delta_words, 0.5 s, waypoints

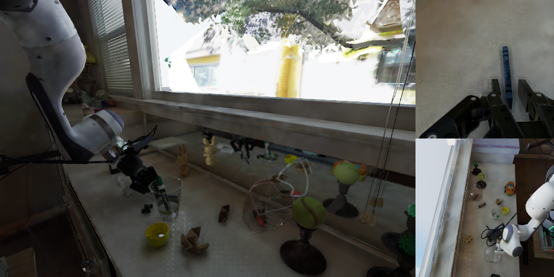R -182 380 632, 67 73 -11, -17 0 -98, 28. Camera 396, -1 28 96, 100 2 0

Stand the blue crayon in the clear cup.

R up 1 near 2 tipaway 0 close 27
